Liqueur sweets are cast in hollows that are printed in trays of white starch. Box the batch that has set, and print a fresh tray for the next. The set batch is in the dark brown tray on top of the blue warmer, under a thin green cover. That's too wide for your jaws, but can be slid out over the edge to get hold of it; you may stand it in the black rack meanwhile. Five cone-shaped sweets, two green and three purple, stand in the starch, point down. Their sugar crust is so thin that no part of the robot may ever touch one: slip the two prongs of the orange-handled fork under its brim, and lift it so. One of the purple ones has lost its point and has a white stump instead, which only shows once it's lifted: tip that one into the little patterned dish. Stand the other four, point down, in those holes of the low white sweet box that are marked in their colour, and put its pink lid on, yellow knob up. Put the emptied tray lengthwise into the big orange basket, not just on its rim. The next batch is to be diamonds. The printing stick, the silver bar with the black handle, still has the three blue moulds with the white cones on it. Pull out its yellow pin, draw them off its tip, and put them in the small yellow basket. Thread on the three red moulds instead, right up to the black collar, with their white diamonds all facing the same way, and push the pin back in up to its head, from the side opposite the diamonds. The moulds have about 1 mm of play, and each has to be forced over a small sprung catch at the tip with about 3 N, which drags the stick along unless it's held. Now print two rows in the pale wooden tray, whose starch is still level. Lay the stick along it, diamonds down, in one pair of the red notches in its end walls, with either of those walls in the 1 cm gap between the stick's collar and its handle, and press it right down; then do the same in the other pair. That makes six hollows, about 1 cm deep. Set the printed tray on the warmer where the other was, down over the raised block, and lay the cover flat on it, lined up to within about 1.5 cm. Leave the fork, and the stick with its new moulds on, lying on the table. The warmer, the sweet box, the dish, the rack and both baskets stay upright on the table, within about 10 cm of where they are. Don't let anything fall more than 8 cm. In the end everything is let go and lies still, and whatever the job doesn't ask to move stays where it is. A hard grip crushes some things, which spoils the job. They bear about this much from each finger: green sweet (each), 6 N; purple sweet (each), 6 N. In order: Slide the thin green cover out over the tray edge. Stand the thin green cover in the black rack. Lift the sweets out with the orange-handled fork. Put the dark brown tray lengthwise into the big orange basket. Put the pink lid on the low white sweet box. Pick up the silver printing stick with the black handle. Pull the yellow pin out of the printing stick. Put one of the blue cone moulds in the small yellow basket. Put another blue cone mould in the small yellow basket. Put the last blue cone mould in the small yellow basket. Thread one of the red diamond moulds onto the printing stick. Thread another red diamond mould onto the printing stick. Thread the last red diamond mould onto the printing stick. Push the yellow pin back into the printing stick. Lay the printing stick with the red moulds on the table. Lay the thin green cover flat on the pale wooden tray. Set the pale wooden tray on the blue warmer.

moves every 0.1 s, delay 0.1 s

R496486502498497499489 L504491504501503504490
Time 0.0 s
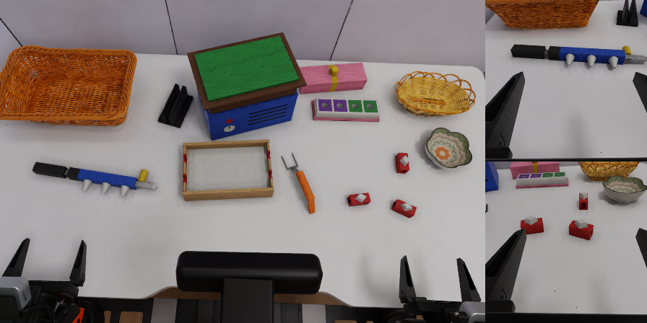C565 R585659277505506600600504494094 L418661286503511599600501497094

R492472504497495498489 L508483507501506508490
R488457511495493498477 L512475513500509512479
R487450516493492497482 L514471517501510515483
R490457521493494497474 L513475518500509513475
R491467522493494499482 L510482517499507510483
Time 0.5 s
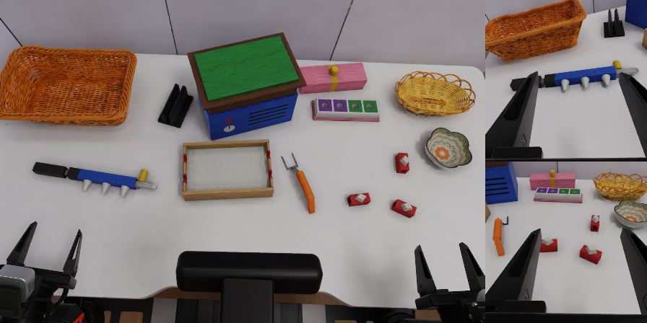C565 R580641280494509599600499506063 L424650290514508599597519484064

R494472523493496499491 L510484517500506510492
R494481516495496499500 L508490512500505507500
R495484519496497499483 L505491513500503506483
R493481523495496499483 L508487515501505509483
R490475527495495499491 L511484518501506510491
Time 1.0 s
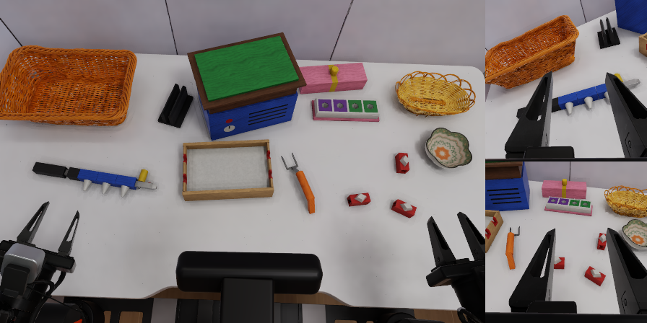C565 R577628289488516598599497513038 L428643296522508597591534476040

R489484520496494499500 L509490513500505506500
R491488523496495499482 L510492514501506506488
R493486528496496499482 L509490517502505509489
R491482533495496499491 L509489521502505510494
R495490525496498499500 L508494515501504507500
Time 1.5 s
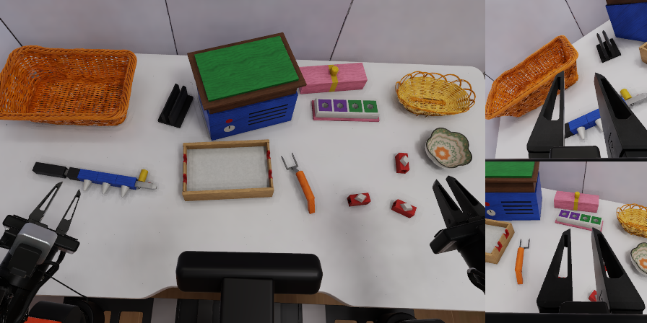C565 R572617299479520596597496522017 L433636303531506595583548470025

R493493526496496499489 L507495516501504506500
R491491531496495499489 L510493519502505508500
R490488537496495499500 L511491523503506510500
R493495528496497499500 L508496517501504507500
R493499528496497499496 L508498517501504506500
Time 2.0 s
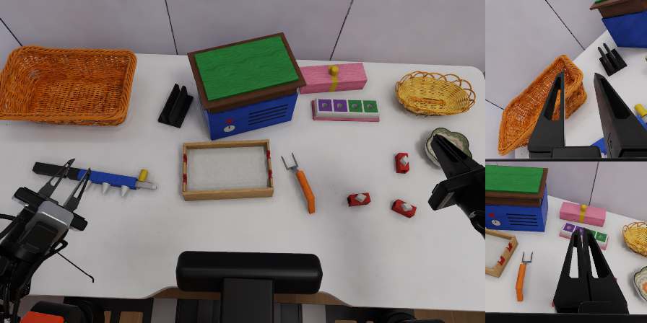C565 R569610312472524593595495530001 L437631311538506592573560466024

R490498532496495499500 L510496519503505508500
R488496539496494499500 L512496523504506509500
R492500529496496499500 L509499517502504506500
R492504530496496499500 L510502518501504506500
R489504533496495499500 L512500520503506509500
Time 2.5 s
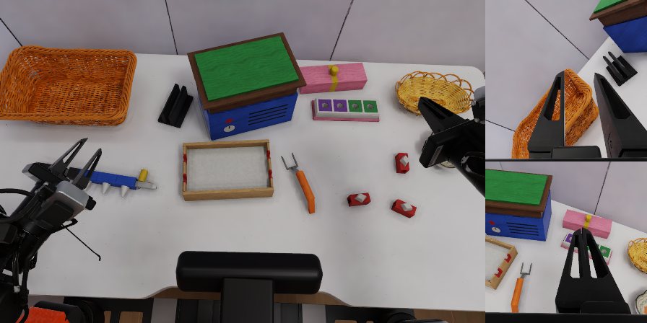C565 R565608325466529590593494537000 L442629318544504590562570466024

R488504539496495499500 L514500524504507509500
R491506529496497500500 L509502518502504506500
R491510530496497500500 L510504518502504506500
R489510533496495499500 L513503519504506508500
R487511538496494499500 L515504523505506509500
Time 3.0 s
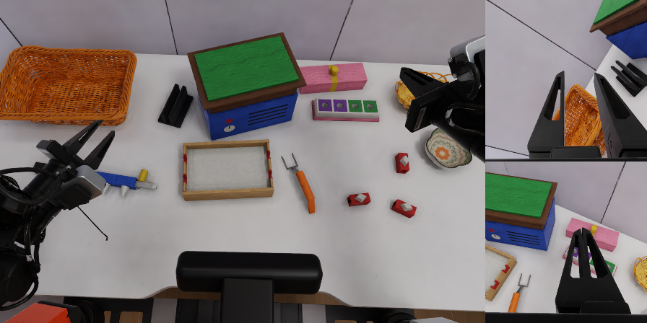C565 R561607339460532586590495543000 L447628326551503586550581467024

R491512529496496500500 L510506517502504506500
R491515528496497500500 L511508517502505506500
R489516531496496500500 L513507519505506508500
R486517536497494499500 L514509523505506508500
R491517528496496499500 L510509517502504505500
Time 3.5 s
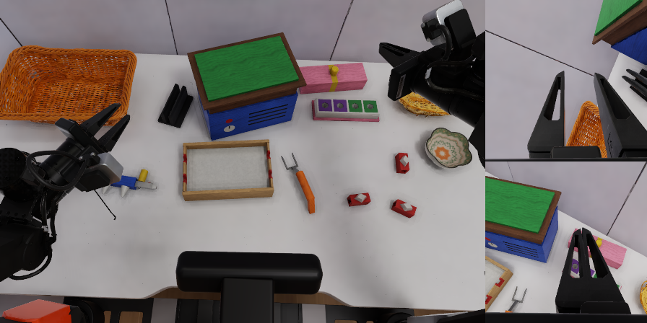C565 R556610353454535582586495551000 L453629334558502581536589472024

R491520527496497500500 L511510516503504505500
R488521529497496500500 L514510518506505508500
R486523533497495500500 L515514521506506509500
R491520525497496500500 L511513515502504505500
R491523524497496500500 L511514515503504505500
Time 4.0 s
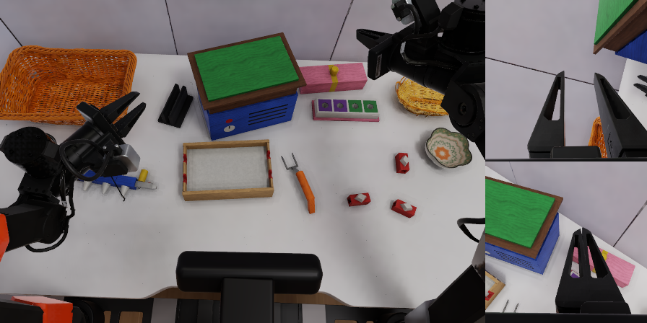C565 R551617366449538577582496557000 L458632342564501577524595478024

R489525526496496500500 L514514516506506507500
R487528529496495499500 L515518519506506508500
R491525522497497499500 L511516514503504505500
R489528520497497500500 L512517514504505505500
R485529520497496500500 L515519515507506508500
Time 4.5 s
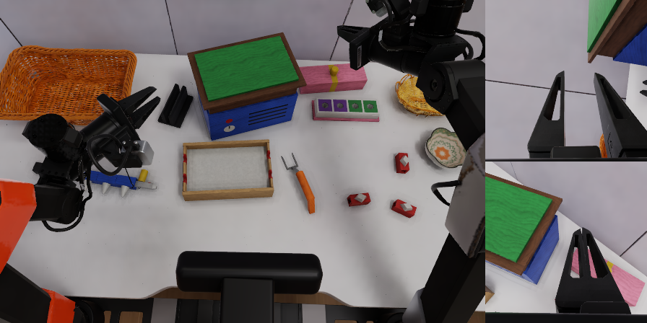C565 R546626376444541572578498562000 L463637348570500572513598487024

R484528521498496500500 L516523517506506508500
R482528512498498500500 L514523514504505506500
R482523503 L510518511504504504500
R482517497 L509515507503503504500
R487511497 L507513506503503503500
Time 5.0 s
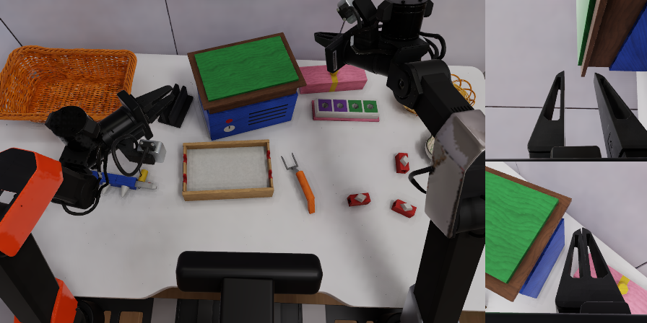C565 R537637382441542569576499565000 L469644354575500566502600498024

R493506498 L505508504501502502500
R494505498 L503505502
R494504499 L502502501
R494505498 L502501500
R494505498
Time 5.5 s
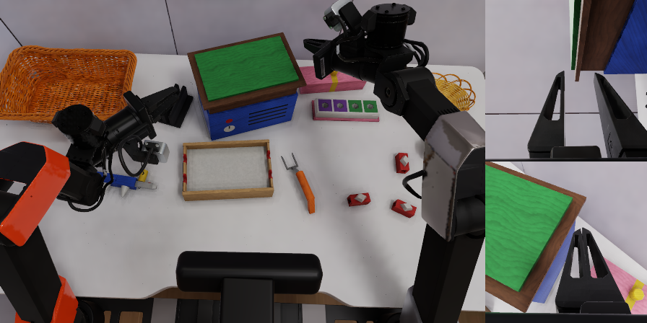C565 R533640381441542569575499566000 L470646355576500564500600499024

R495505498
R494504498
R496503499
R498502500
hold
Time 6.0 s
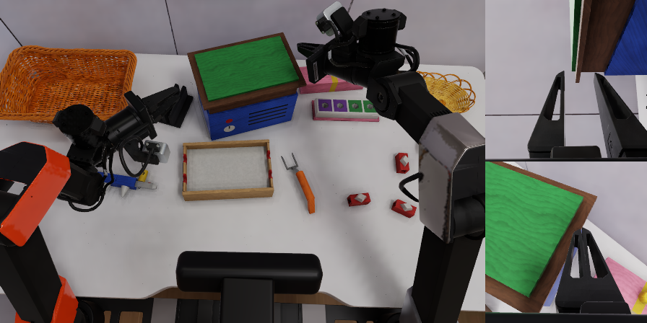C565 R530642380441542569575499566000 L471646355577500564500600500024

hold
hold
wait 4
R500507500499499500500 L507501505
R498513499 L513501510
R498516499498499499500 L518501512499500500500
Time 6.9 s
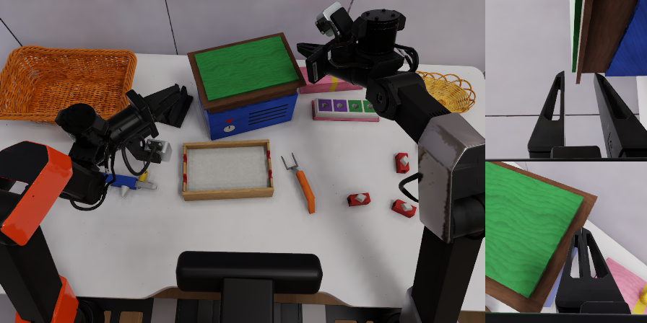C565 R530642380441542569575499566000 L472646356576500565500600500024

R498517499497499499500 L518502512498500500500
R491509497 L511501507
R485503494 L504500502
R480500493
R480501492
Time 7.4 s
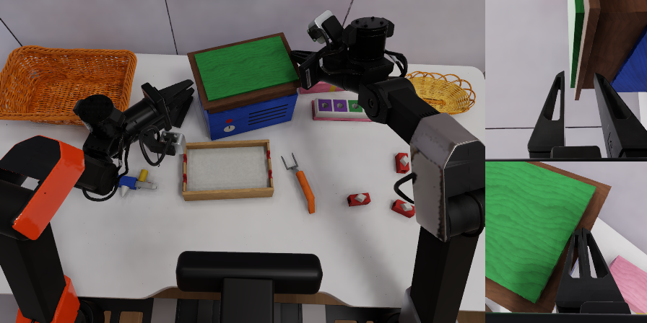C565 R527646379441544567575500566000 L478647360576501564500600498024

R481501493
R481502493
R480501493
R480501493
R490490494 L500500500500500500476
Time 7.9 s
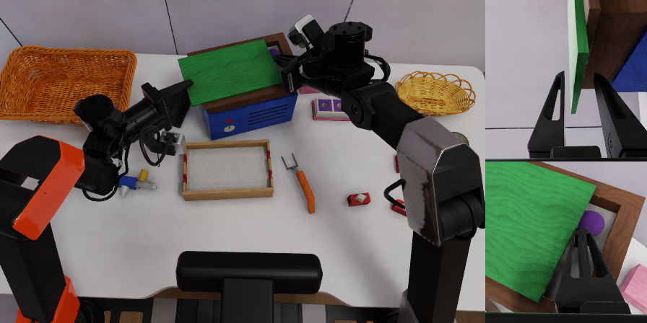C565 R518647376441544567575500566000 L478647360576501564500600498024

R501479495 L500500500500500500476
R510474486501502500516 L500500500500500500490
R512472476502504501516 L500502500499500500495
R512475473501504501512 L500502500499500500495
R512476470501503501521 L500502500500500500495
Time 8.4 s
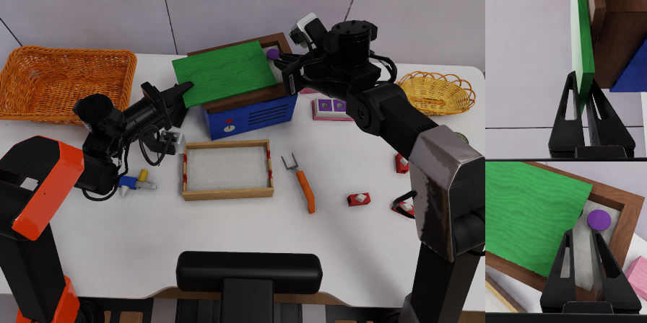C565 R520640370443545569577501564015 L478646360576500564500600499006

R512480467501503500519
R513481464502504500510
R508484476502502501500
R507496476502503501506 L494492498
R509509473501505500505 L488483497
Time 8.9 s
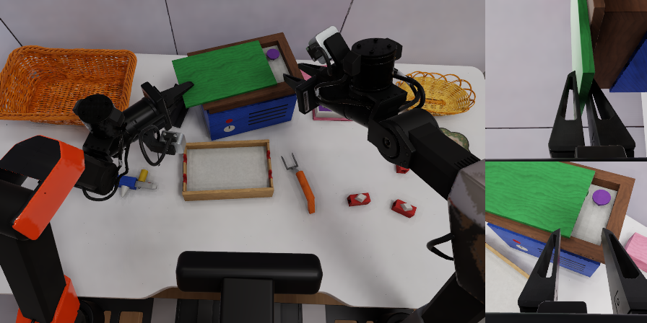C565 R525633357447543573581500559035 L478646360576500564500600499006

R508516469499504499500 L487480496
R507516472500505500500 L490483498
R506519473501506501500 L496486500
R506525471500505500500 L498489500
R504517480 L498490500
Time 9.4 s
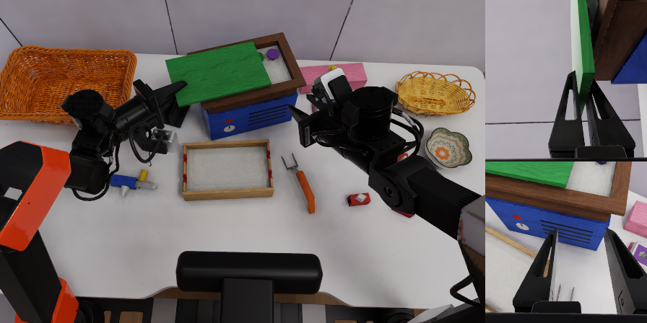C565 R528643345455544578587500549039 L475644358576504564499600495006

R504516481500503500500 L498490500
R505520479501505501500 L498490500
R505528473500505500500 L499492501
R504519482 L500495500
R504518481500502499500 L500498500
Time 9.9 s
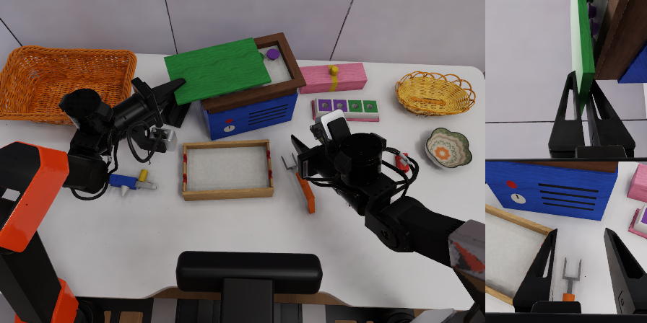C565 R531653335462544581591500542039 L474642359577502564500600497006

R505519481501505500500
R504523478499504500500
R503519482499502500500
R502512489
R501510491500501499500
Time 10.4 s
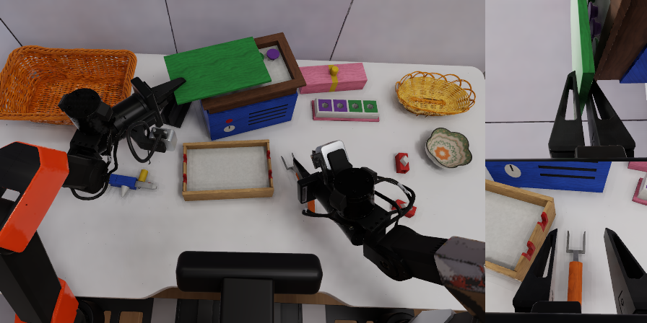C565 R533662326467543584593500536039 L474641358577501564500600498006

R502509492500502499500
R501511492
R501509494499501500500
R501508494
R500507494500501499500
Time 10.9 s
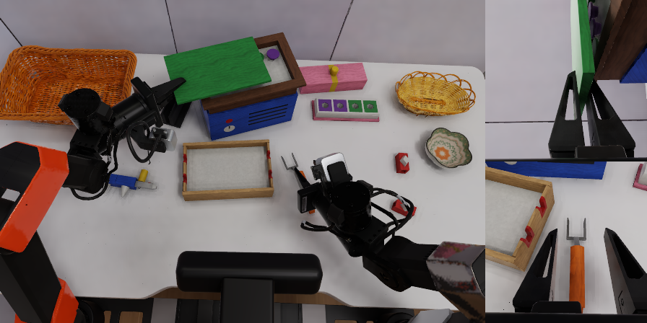C565 R534665323470543585594500534039 L474641358577501564500600498006

R500507495
R500507495499501500500
R501505497
R500503498
hold
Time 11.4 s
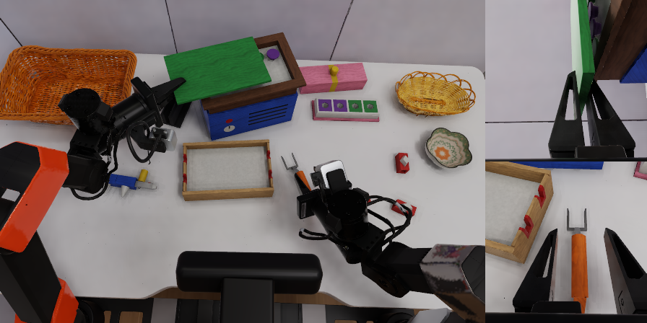C565 R534668321471544585595500532039 L474641358577501564500600498006

hold
R500514500 L503499509496498497495
R502527500499499501500 L506497518493496494495
R503535498497499499500 L509495528491494491495
R503533499497500497500 L512496533489493489495
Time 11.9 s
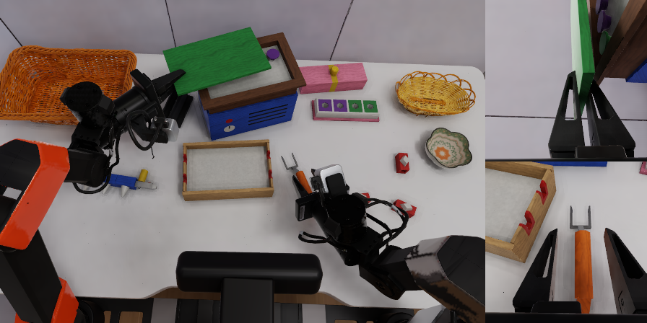C565 R534672321469542585594502533039 L475639363574501568506599492006

R501520499498500498500 L509499522493496494495
R501511500 L506502513493496494495
R501503500 L503502510489493490495
R501501501500500500461 L500502504489492489495
R501501501500500500461 L497502498489493489495
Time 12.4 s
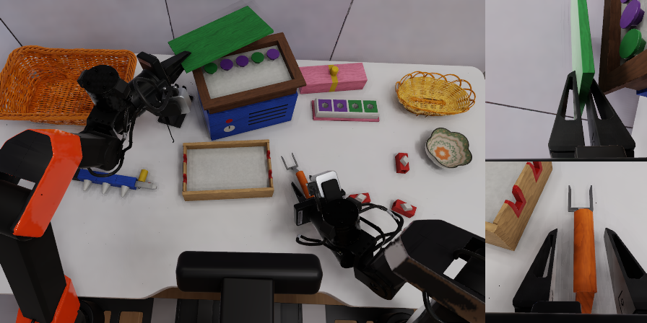C565 R534679321470544585594501533032 L477638373566502576525594477006

R501501500500500499476 L496504494488493488495
R501502500499500499485 L495504493488492489495
R500500500499500500485 L496505493488492489495
R501501500500500500485 L495504493488492489495
L495504493489493489495
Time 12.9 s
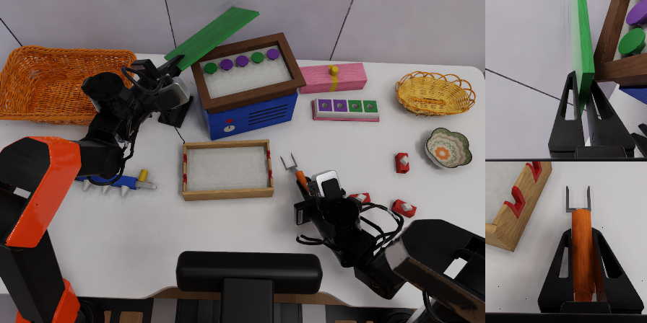C565 R534679321470544585594501533016 L473640372555506584548580463006

L495504493489493488495
L495504493488492488495
L496505493488492489495
L496503493489492489495
L495503493489492489495
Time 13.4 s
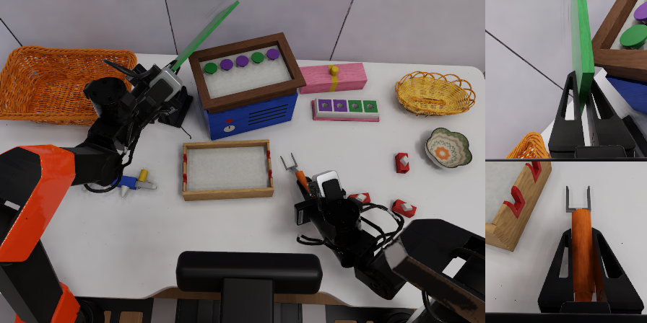C565 R534679321470544585594501533016 L469643370543515589571556457006

L495503493488493489495
L495503493488493489495
L496502493489493489495
L496501494489492488495
L492503488489492488495
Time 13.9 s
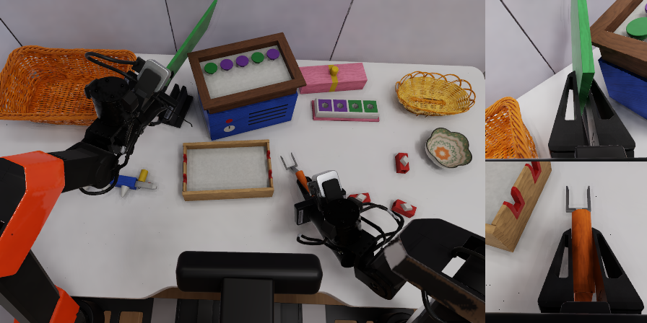C565 R534679321470544585594501533016 L466646367535526590584532457006

L489506481489492489495
L486508474491493491495
L487509472493495494495
L488507474494496495495
L490506479495497496495
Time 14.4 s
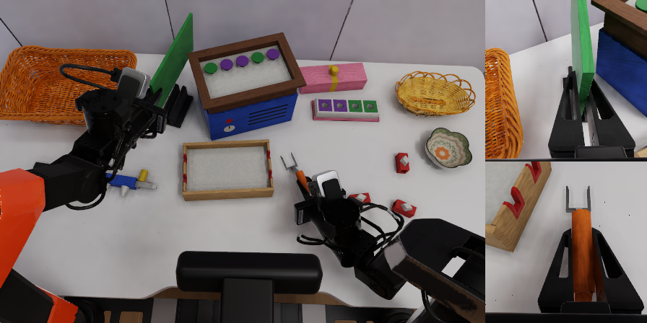C565 R534679321470544585594502533016 L460649358530536588593510464006

L493503486497498497495
L494503489498498498495
L495504489497498498495
L495505490497498498495
L495504491
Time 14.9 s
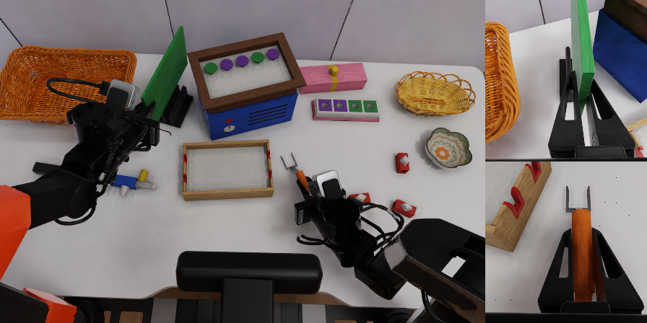C565 R534679321470544585594502533016 L457651352530539587594503467006

L495503492498498499495
L495503492498498498495
L495503492498498499495
L496503494
L497502496
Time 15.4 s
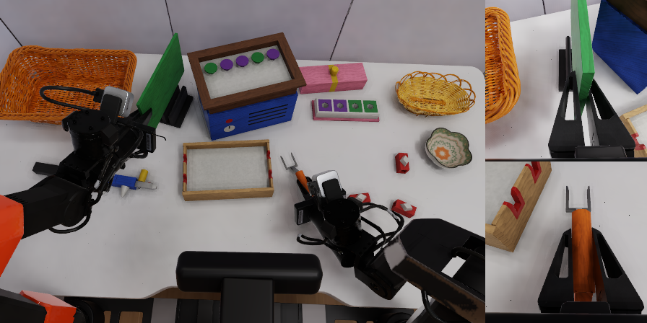C565 R534679321470544585594502533016 L456652349529541587595500469006

L498502498
L498502499
L498501499
L498502499
L499501499
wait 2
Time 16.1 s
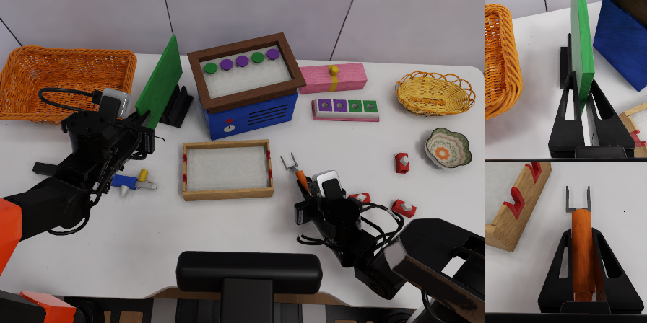C565 R534679321470544585594502533016 L455652348528541587595500469006

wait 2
R499489500 L504515501
R499477499 L507529503501500499495
R499477500 L506531502
R497465502503500503490 L504526500497501501495
R497456504503500503490 L501516500
